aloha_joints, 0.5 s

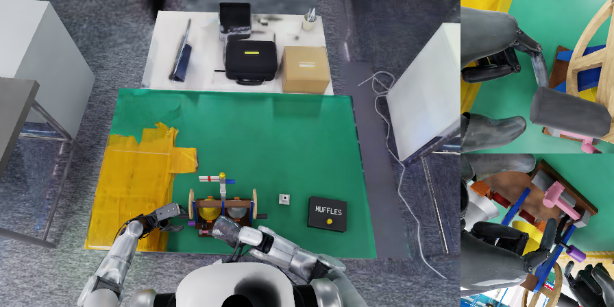R joints -29 -7 68 -78 68 15 -5, 294 45 59, 21 20 -96, 43 86 27, 57, tips 82 124 76, 42 147 148, 26 99 68, 2 107 71, -20 113 68. L joints -19 25 -28 -67 0 -35 -5, 357 184 75, -31 -82 -47, -95 31 8, 36, tips 53 -123 94, 5 -134 149, -8 -97 68, -29 -99 69, -49 -98 67. Camera 79 14 1326, 41 -2 -91, -3 -100 1
[-0.337, 0.439, -0.496, -1.178, 0.002, -0.614, -0.096, 0.38, 0.053, -0.123, 0.094, 0.005, -0.134, 0.149, -0.008, -0.097, 0.068, -0.029, -0.099, 0.069, -0.049, -0.098, 0.067, -0.513, -0.127, 1.188, -1.361, 1.188, 0.258, -0.085, 0.55, 0.082, 0.124, 0.076, 0.042, 0.147, 0.148, 0.026, 0.099, 0.068, 0.002, 0.107, 0.071, -0.020, 0.113, 0.068]

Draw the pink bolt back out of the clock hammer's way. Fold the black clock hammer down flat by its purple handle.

[-0.323, 0.387, -0.531, -1.150, -0.042, -0.567, -0.113, 0.42, 0.052, -0.123, 0.094, 0.006, -0.134, 0.148, -0.008, -0.097, 0.068, -0.029, -0.099, 0.069, -0.049, -0.098, 0.067, -0.497, -0.144, 1.196, -1.291, 1.197, 0.172, -0.111, 0.53, 0.082, 0.124, 0.076, 0.042, 0.147, 0.148, 0.026, 0.099, 0.068, 0.002, 0.107, 0.071, -0.020, 0.113, 0.068]
